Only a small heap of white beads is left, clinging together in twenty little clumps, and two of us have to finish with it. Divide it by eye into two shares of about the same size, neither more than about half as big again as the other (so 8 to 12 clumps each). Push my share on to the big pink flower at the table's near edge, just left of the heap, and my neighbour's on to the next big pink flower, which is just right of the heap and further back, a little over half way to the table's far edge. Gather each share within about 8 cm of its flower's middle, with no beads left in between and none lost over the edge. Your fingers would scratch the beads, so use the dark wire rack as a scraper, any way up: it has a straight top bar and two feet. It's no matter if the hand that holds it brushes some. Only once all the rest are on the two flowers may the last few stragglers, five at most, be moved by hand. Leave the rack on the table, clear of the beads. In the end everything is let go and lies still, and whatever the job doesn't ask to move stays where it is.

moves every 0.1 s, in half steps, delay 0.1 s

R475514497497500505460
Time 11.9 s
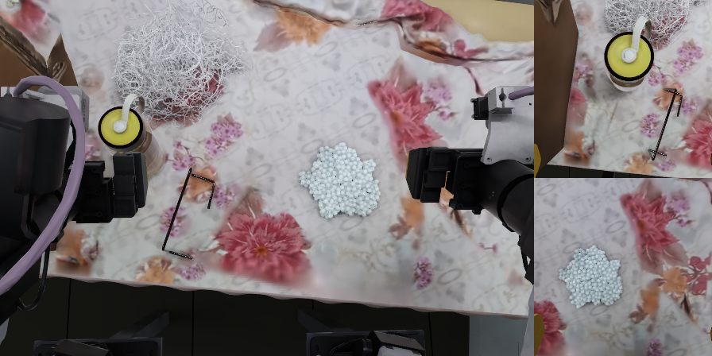C578 R568633280503588547600497499094 L457631280502588547600497502094

R451528497493502509460
R430536494492504513470
R426532494494508513488
R426526492494512515494
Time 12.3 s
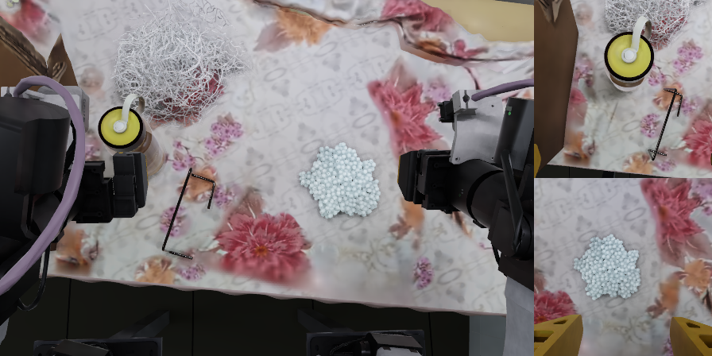C578 R560640279497592540600502503046 L457631280502588547600497502094

R451514493497512510500
R451516495497514510500
R443520496498514512500
R428528494494512515500
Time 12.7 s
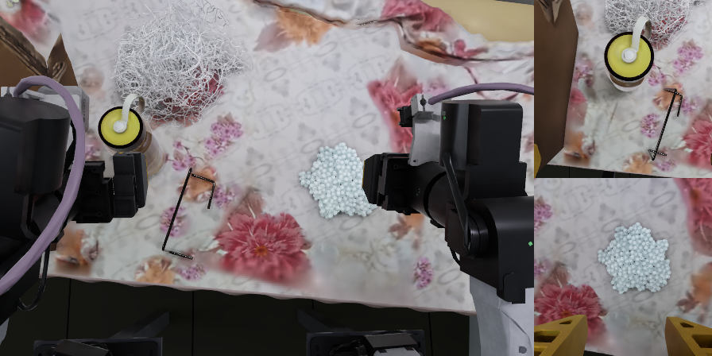C578 R551644278493593536600507500043 L457631280502588547600497502094

R451518495497512510500
R449520497495512511500
R441526498494512513500
R427534496492512513500
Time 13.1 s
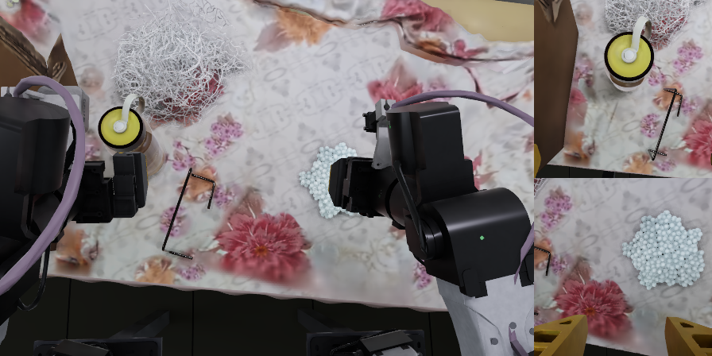C578 R539650277488594531599513498043 L457631280502588547600497502094

R447528497491512511500
R445528498491512511500
R437530499492510513500
R421538497488508516500
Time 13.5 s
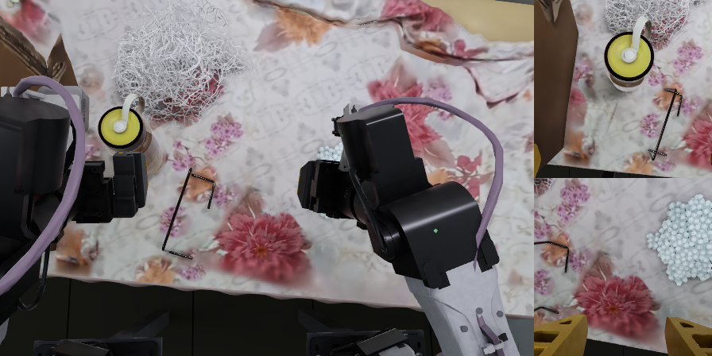C578 R530655276484595527598518494043 L457631280502588547600497502094

R443532496489508512500
R441530494488510514500
R432532493488510516500
R418538493486508516500
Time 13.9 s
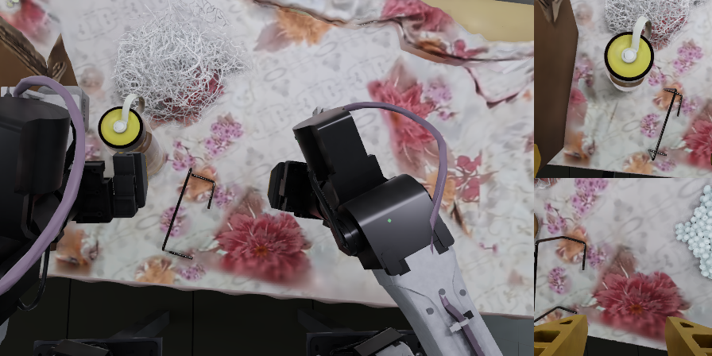C578 R521660276481595523597522491043 L457631280502588547600497502094

R438532492488506512500
R436530493488508514500
R430532492488508516500
R418540489484506516500
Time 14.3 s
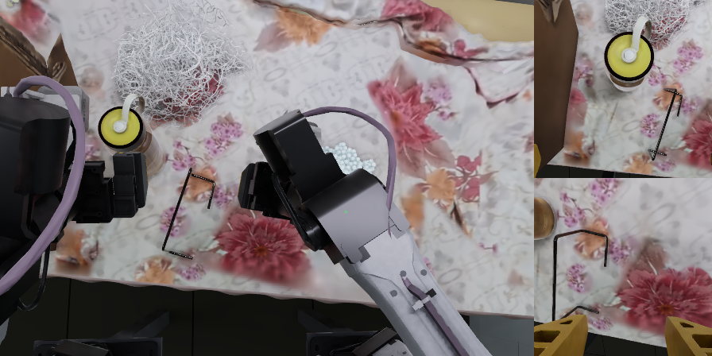C578 R510666275475595519595528487043 L457631280502588547600497502094

R438532488484506512500
R438532488484506512500
R434528491488506514500
R432532489488504514500
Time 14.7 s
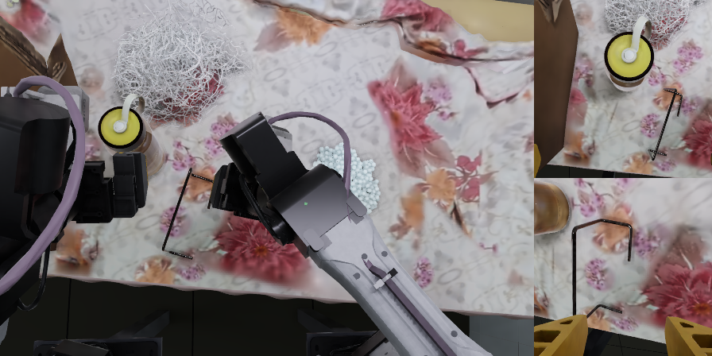C578 R499672275469594513593532483043 L457631280502588547600497502094

R442530486486506512500
R458520490489504508500
R462516491491504507500
R465512493493502507500
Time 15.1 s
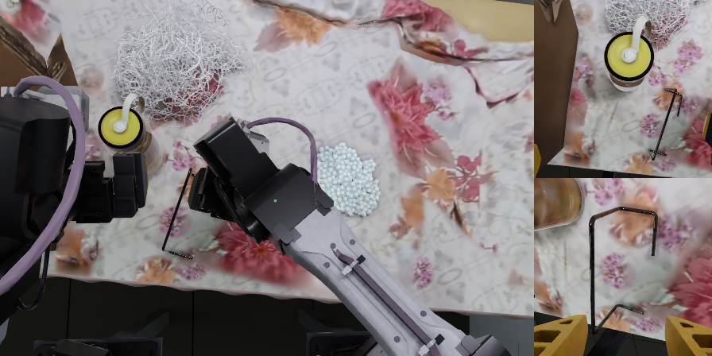C578 R492676274466594509591535480043 L457631280502588547600497502094

R465510495493502507500
R469510494495502507500
R469506496495502507500
R471504496497500506500
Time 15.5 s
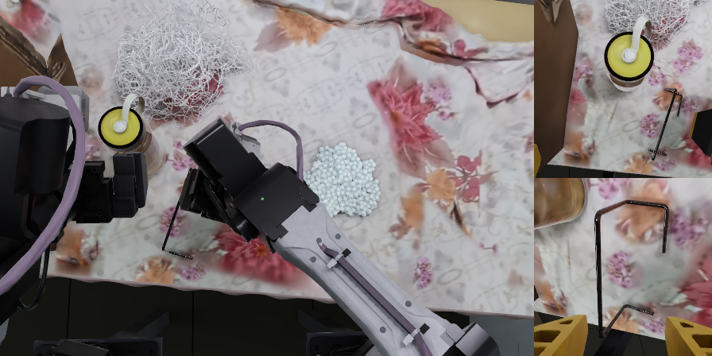C578 R488679273464593506590536478043 L457631280502588547600497502094

R471506496495500507500
R471504498497500506500
R475500497497500506500
R479498497
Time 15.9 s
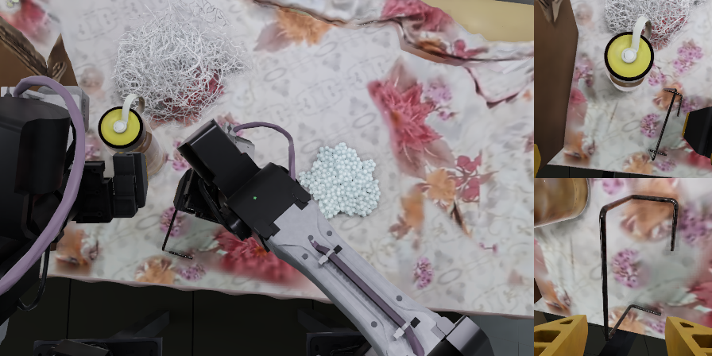C578 R486681273463593505590537476043 L457631280502588547600497502094

R484494498
R484494498
R486496498
R486496500
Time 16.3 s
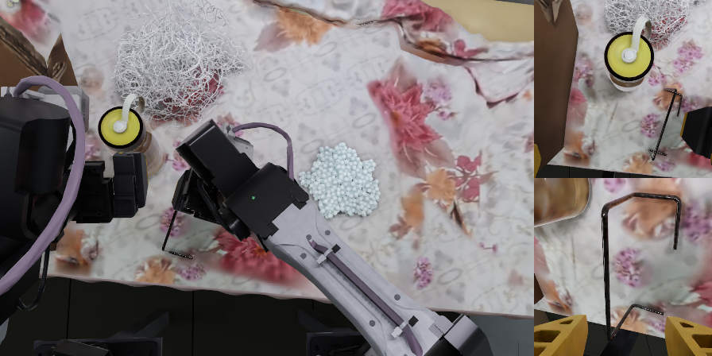C578 R486681273462593504589538476043 L457631280502588547600497502094

R488496500
R492496501
R494494503
R495494505
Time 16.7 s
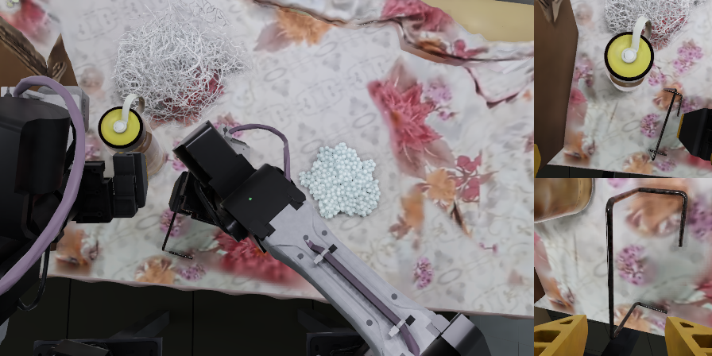C578 R485681272462592503589538476043 L457631280502588547600497502094

R497494505
R497494505
R496494503
R496494503
R498496502
hold
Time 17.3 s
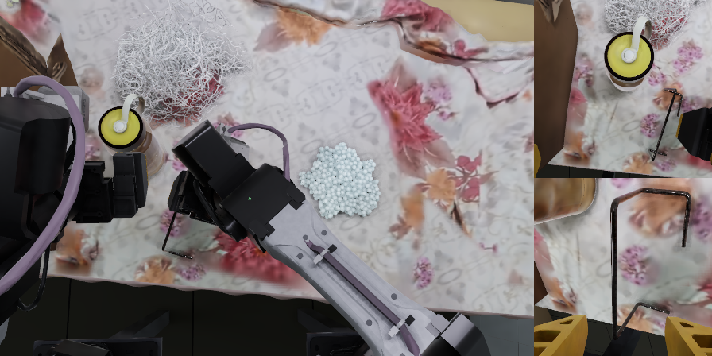C578 R484680272461592504589539476043 L457631280502588547600497502094

hold
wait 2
R488514502
R478526503
R466550501
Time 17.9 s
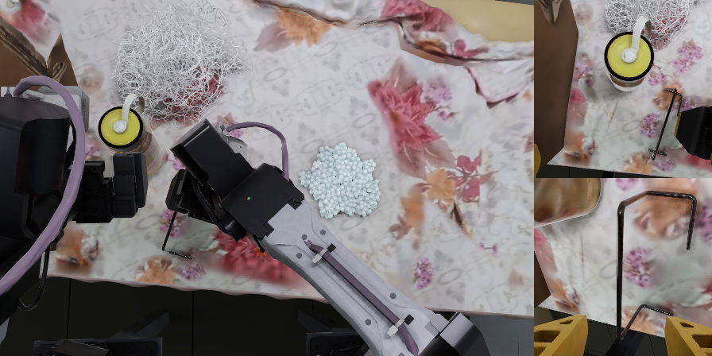C578 R483680273460592505589540476043 L457631280502588547600497502094

R462568501
R473572498497502494492
R489572495495502491492
R505554493497502490484
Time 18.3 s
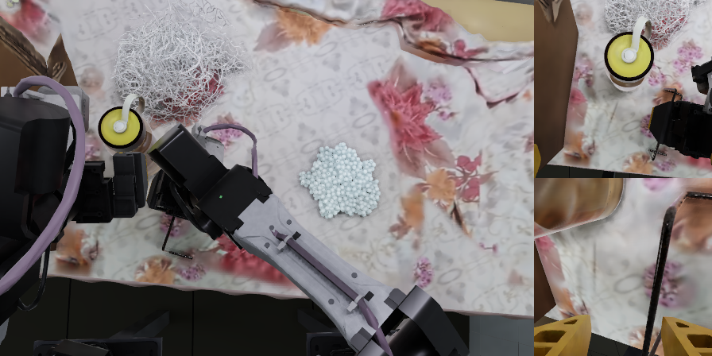C578 R474688275457590505588543478037 L457631280502588547600497502094

R515540490497502490488
R521530489497502490495
R521526489497502490500
R521526489497502490500
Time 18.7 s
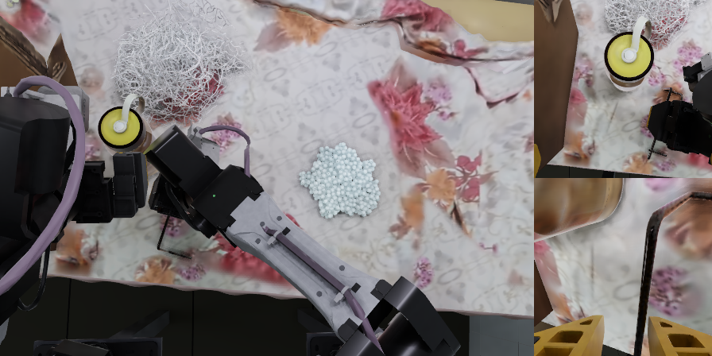C578 R473690275457590505588543478023 L457631280502588547600497502094

R519526489497502490500
R517522492497502492483
R511514494499502494483
R506508497500502498494
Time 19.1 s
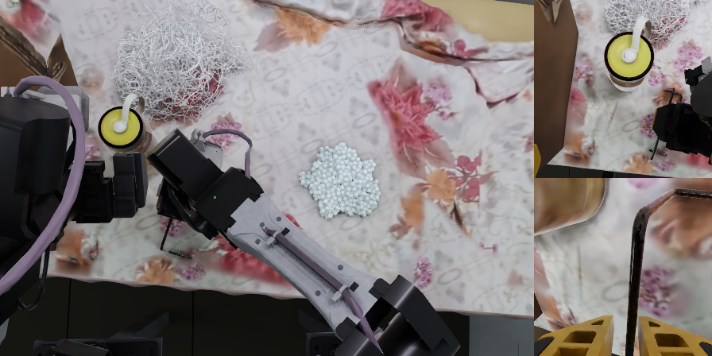C578 R474693274460591504589540477012 L457631280502588547600497502094

R504506497
R506506497
R506506497
R518492496497506490500
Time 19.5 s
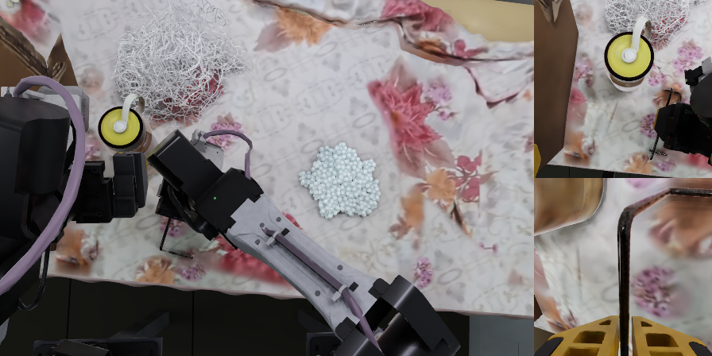C578 R474693274460591504589540476005 L457631280502588547600497502094

R529476494494510483500
R550476497488520475500
R557478504491528477500
R560480514493534479500
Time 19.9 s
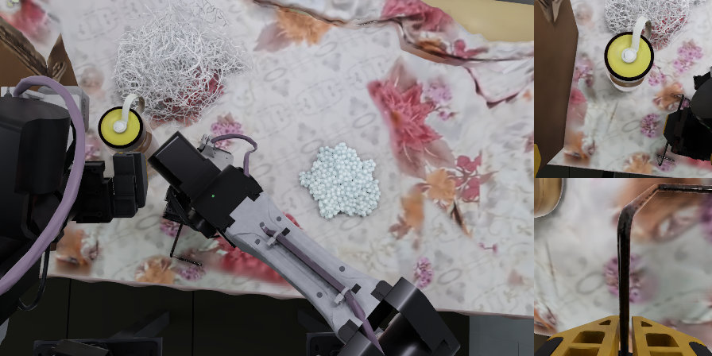C578 R480693270471596499591528470005 L457631280502588547600497502094

R567482515493538477500
R577482518494540473500
R580482521496542472500
R575486528500542474500
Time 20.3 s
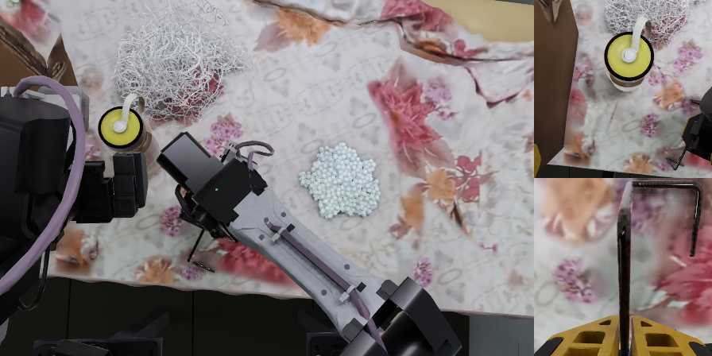C578 R491693268486599493589509455005 L457631280502588547600497502094

R569492531502544473500
R539514547503546481500
R513538563507550489500
R506538556505540491500
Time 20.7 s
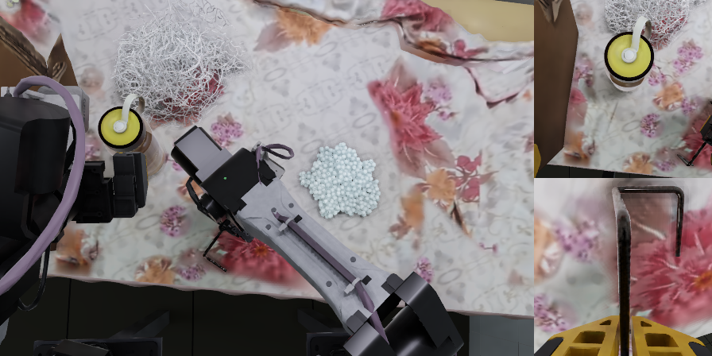C578 R498694269496600492580498439005 L457631280502588547600497502094

R508558557503540492500
R510578559499542490500
R500500500500500500500
R500500500500500500500
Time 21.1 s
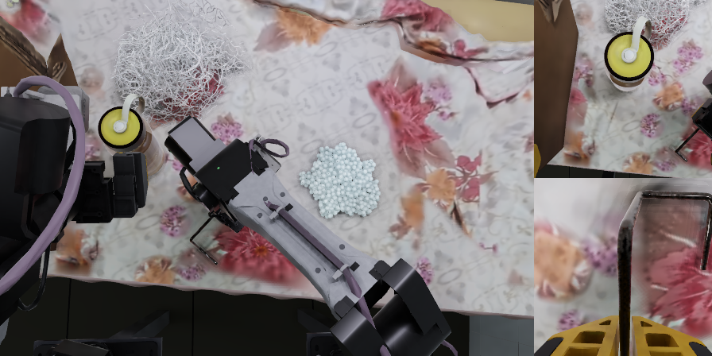C578 R495695274494600495573501432005 L457631280502588547600497502094

R517482479497496496500
R506478497
R506478497
R504478499
R504478499
R517468492502502500530
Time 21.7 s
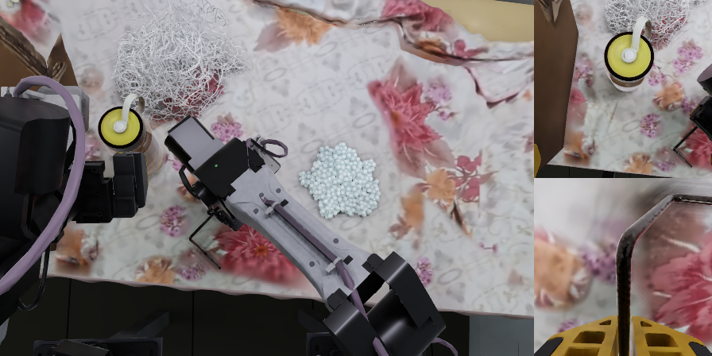C578 R495697274495600494572500431005 L457631280502588547600497502094

R528458486504508499530
R546466480504516499514
R563482471504522497500
R556500482502526498500
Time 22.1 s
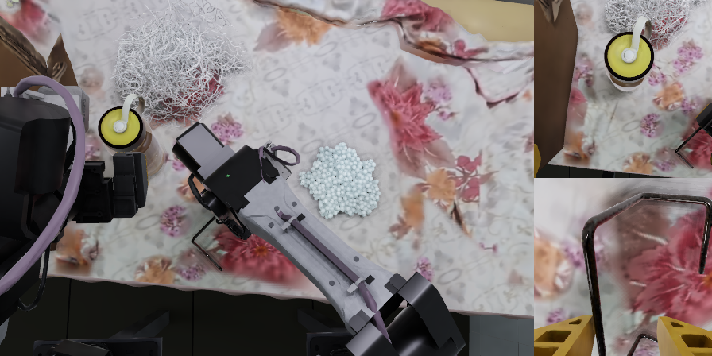C578 R500693270496600494571499429034 L457631280502588547600497502094

R543508502502530498500
R512516531502526500500
R487520548504520501500
R472528558502514502500
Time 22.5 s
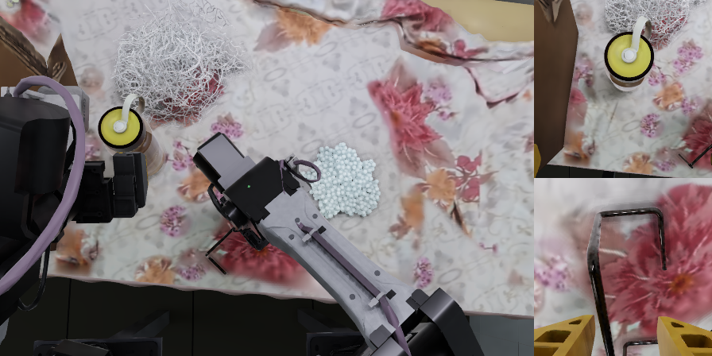C578 R506694268498600494563497423034 L457631280502588547600497502094

R465532565502510500500
R465534567502508502500
R465538565505508503500
R472542558505506503500
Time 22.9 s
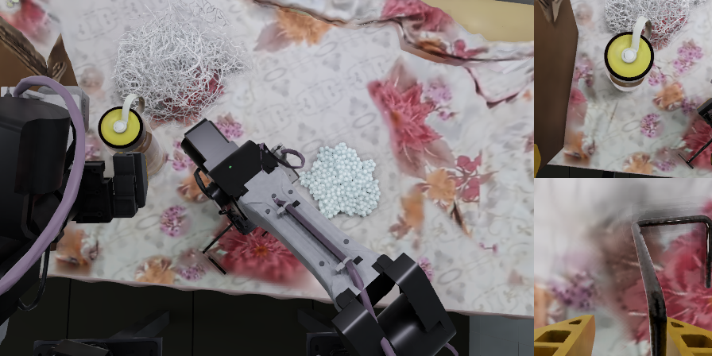C578 R502699273499600493562495421034 L457631280502588547600497502094

R477544550505506503500
R485528540502506502500
R493512533502506502500
R494502529505506503491
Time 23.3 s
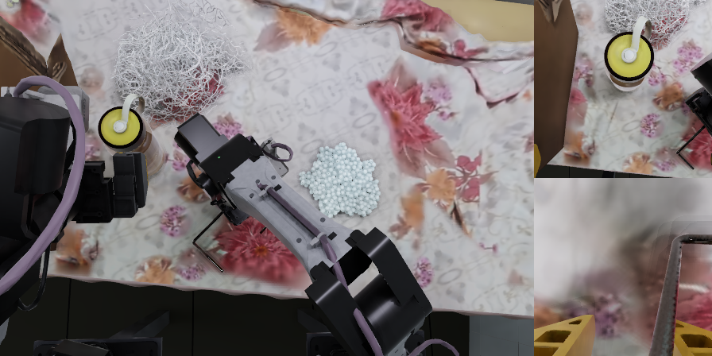C578 R498706277499600493561496421034 L457631280502588547600497502094

R494500527505506503491
R496500527505506503500
R495500525503506504500
R497502521
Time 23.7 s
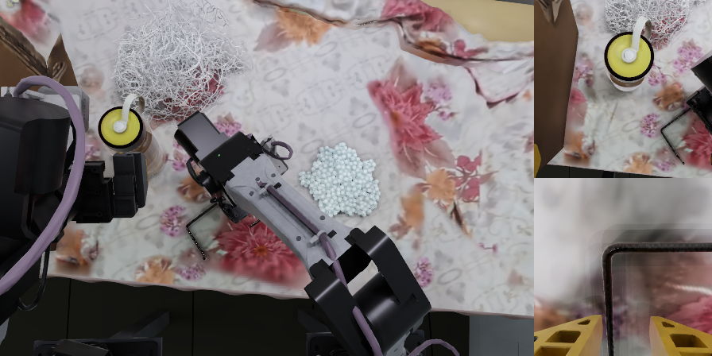C578 R498706278498600494561496421025 L457631280502588547600497502094

R496502513
R497478505500500500500
R498452502500496500500
R494420489500488502500
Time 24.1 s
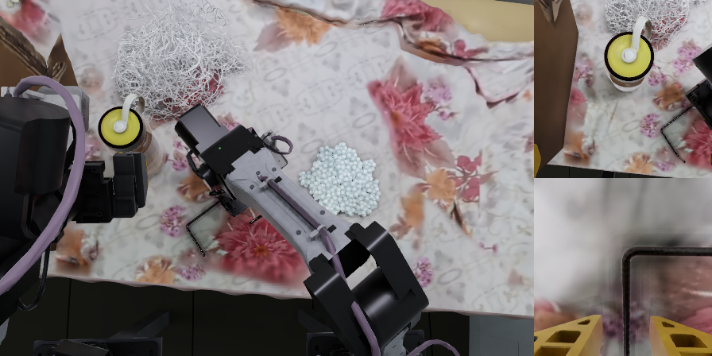C578 R497705281497600495559498420025 L457631280502588547600497502094

R492396475502478502500
R481404452505466505509
R467420436509458509509
R469448434507462507505
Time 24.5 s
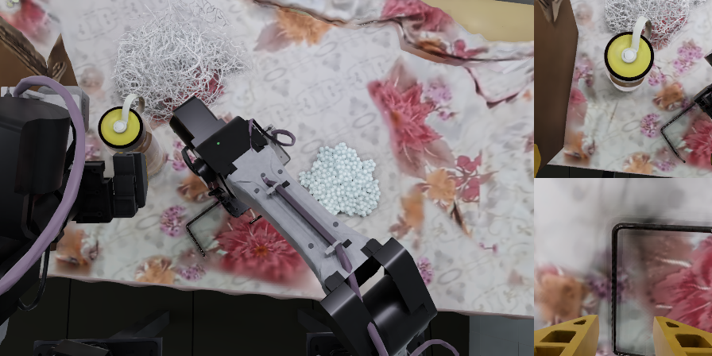C578 R497694278499600494565496424031 L457631280502588547600497502094

R480470426502462502500
R493486422497464496500
R495490422497466496500
R499488437498472498500
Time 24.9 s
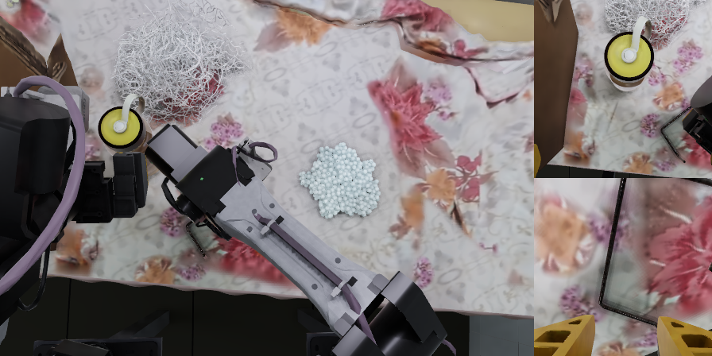C578 R491689269497600496577500436034 L457631280502588547600497502094

R502486445500476498500
R503488451500478498500
R503490451500478498500
R506490455500480498500
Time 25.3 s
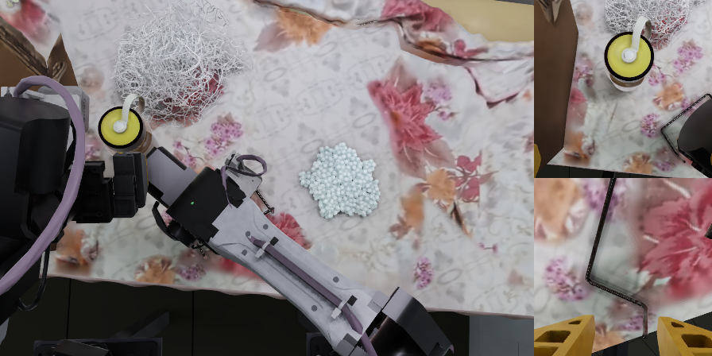C578 R489689263498600496583500444034 L457631280502588547600497502094

R508490458500482498500
R509490460500484498500
R509492462500484498500
R509492462500484498500
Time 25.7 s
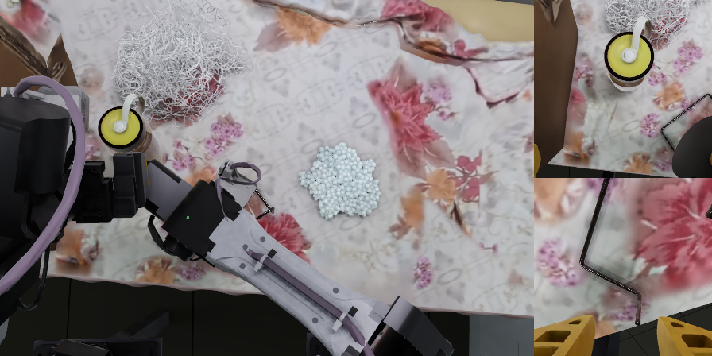C578 R489688260498600496586500449034 L457631280502588547600497502094

R509492466498486498500
R510492472499442496500
R513492476499398496500
R511492478501374496500
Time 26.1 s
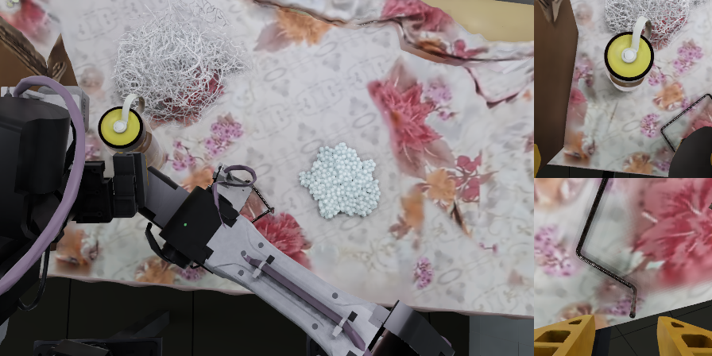C578 R488688258499600496592499460034 L457631280502588547600497502094

R511492478502368498500
R509492479502402498500
R509492479500438498500
R511492478500464498500
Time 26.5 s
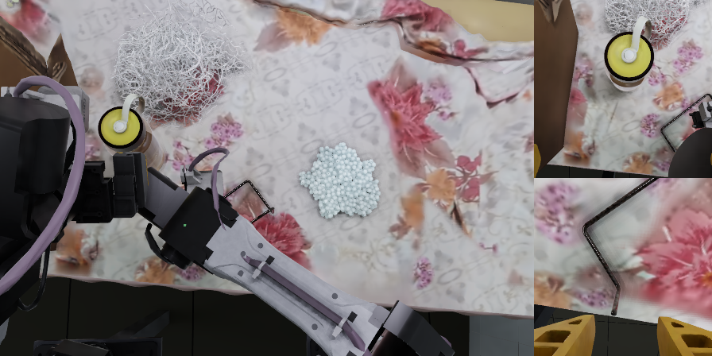C578 R489688258501600496599499510034 L457631280502588547600497502094

R509492481500478498500
R509492481500486498500
R509492481500488498500
R510494482500492500500
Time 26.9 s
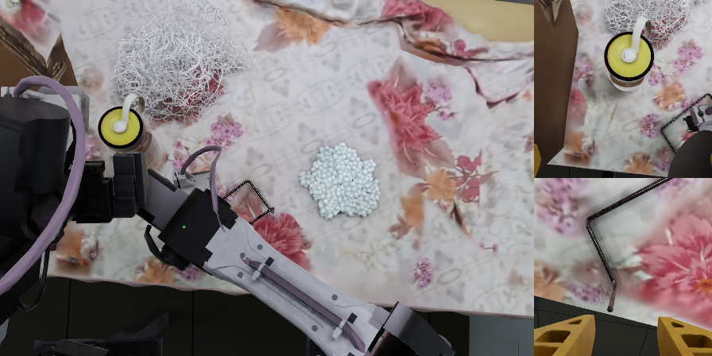C578 R489688258502600497598499520034 L457631280502588547600497502094

R507496489
R505500493
hold
hold
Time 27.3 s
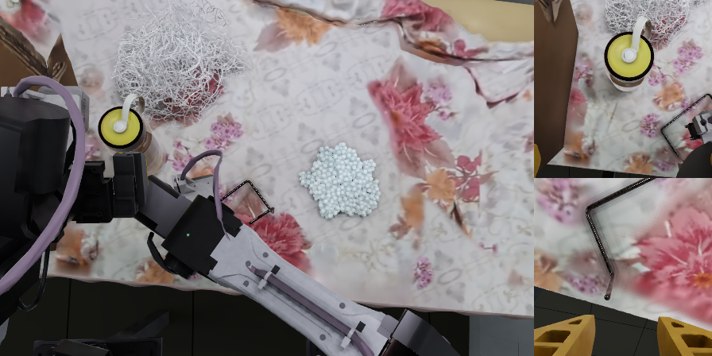C578 R490687256502600497597499523034 L457631280502588547600497502094

hold
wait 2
R492512489500496502500
R487526478500488502500
R484548474500486502500
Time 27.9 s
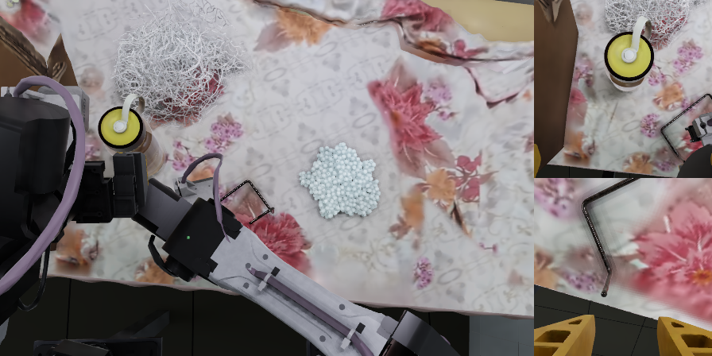C578 R490688254503600496597498524034 L457631280502588547600497502094

R485564480500486502500
R492564489500492502500
R497562494
R498544498498498498491
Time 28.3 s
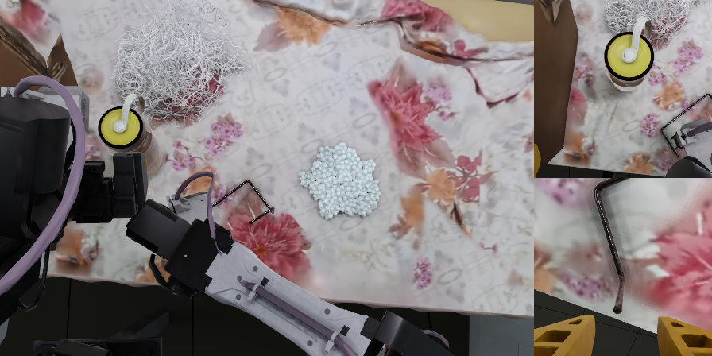C578 R488697251500600498595500530034 L457631280502588547600497502094

R500530498497498496491
R498522500497500496495
R498522500
R498520500
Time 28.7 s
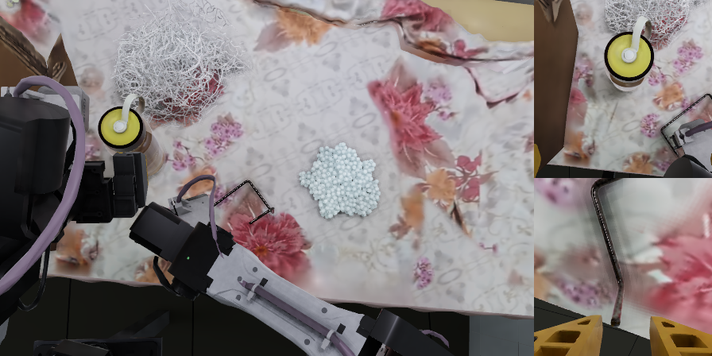C578 R489699251500600498595501530025 L457631280502588547600497502094

R498520500
R498516500497500496494
R498510500498500498494
R498504500
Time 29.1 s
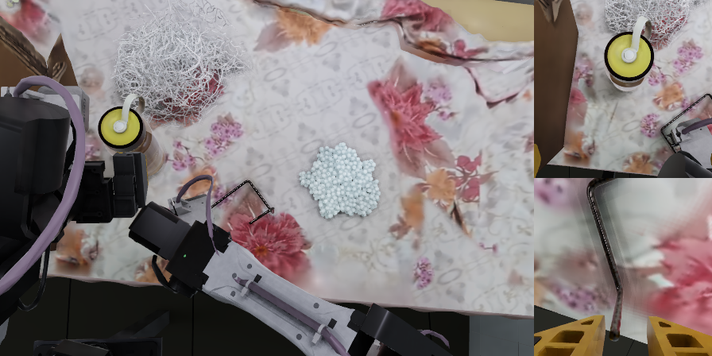C578 R489701251501600498595499530022 L457631280502588547600497502094

hold
hold
hold
R498500500500500500481
R498500500500500500481
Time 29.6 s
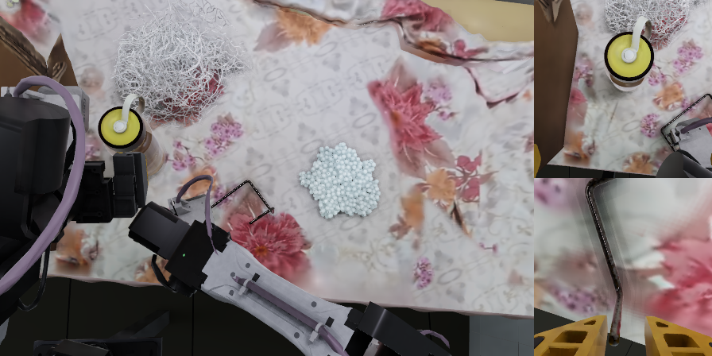C578 R489701251502600497595499530020 L457631280502588547600497502094

hold
hold
hold
R498472500498502500497
R500444500498506500497
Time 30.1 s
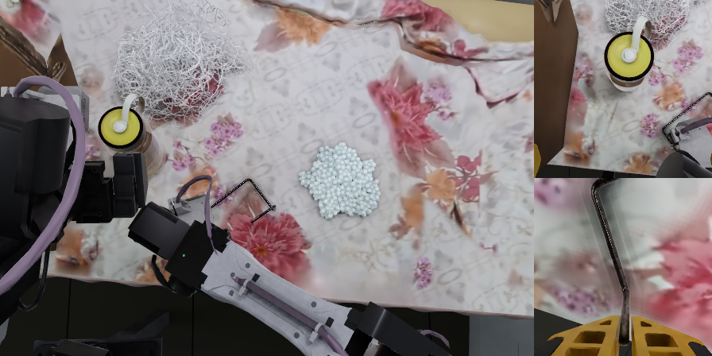C578 R489701251502600498595499530005 L457631280502588547600497502094

R516428516501520504497
R531422536505536509497
R553434549505548509497
R563446560508554511497
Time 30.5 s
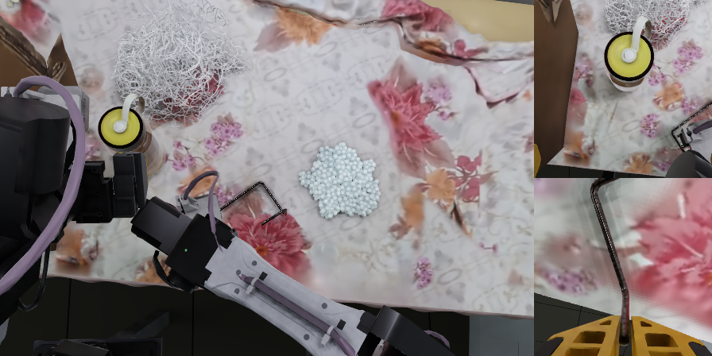C578 R493696251505600494597496523005 L457631280502588547600497502094

R547464546507542509497
R558476536505540505497
R569484535502544502497
R563484530502538502497
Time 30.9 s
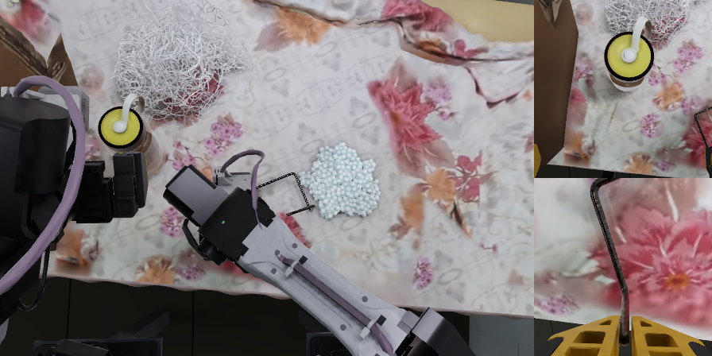C578 R501692259501600495600499501005 L457631280502588547600497502094

R565482531505540503497
R571484534505544503497
R563484530502538502497
R563484532504540501497
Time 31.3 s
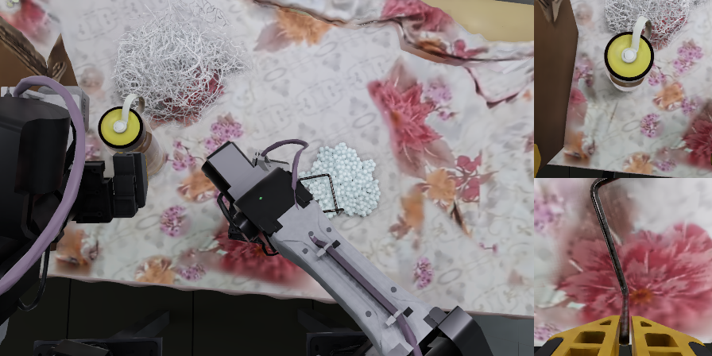C578 R511692265501600494598498481005 L457631280502588547600497502094

R569484535504544501497
R562484528504538501497
R565484529504540501497
R569486533504542501497
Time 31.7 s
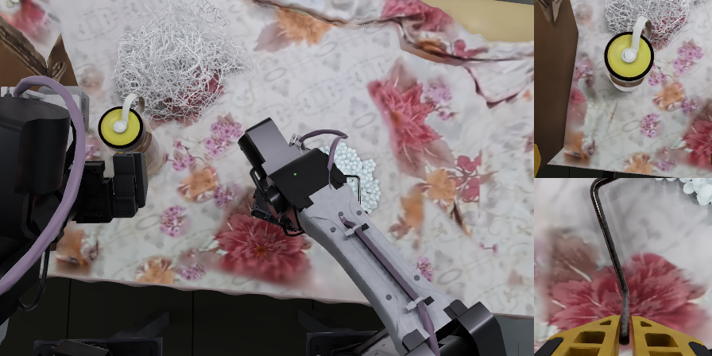C578 R518692270500600494593498464005 L457631280502588547600497502094

R562486528504538501497
R565486529504540501497
R567486535504544501497
R559486530504538501497
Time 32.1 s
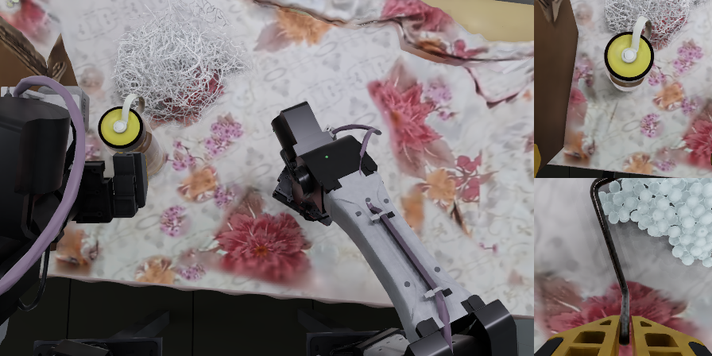C578 R528692275498600494584498445005 L457631280502588547600497502094

R560486536504540501497
R564486542504542501497
R556486541504538501497
R559486544504540501497
